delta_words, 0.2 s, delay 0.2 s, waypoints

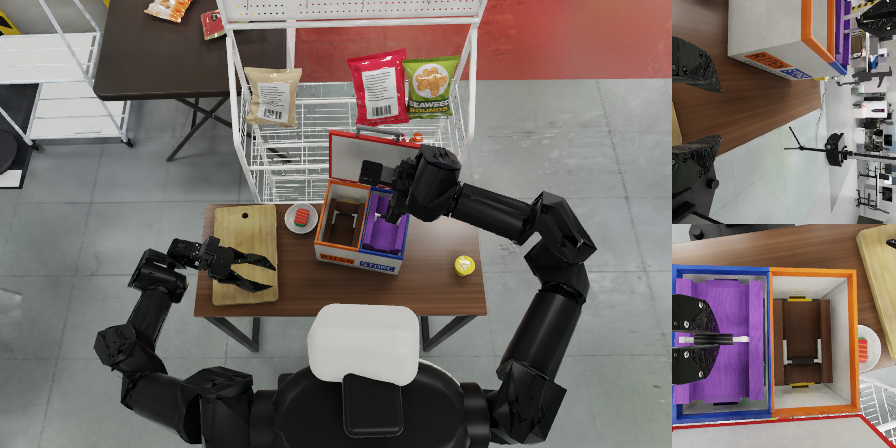R 126 1133 484, -20 98 3, 20 1 98, 12. L -190 1238 347, 89 41 -17, -19 0 -98, 47. Camera 1347, -1 93 38, 100 1 0

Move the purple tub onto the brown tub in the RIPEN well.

R up 60 tipaway 2 close 12 L right 0 tipaway 0 open 1
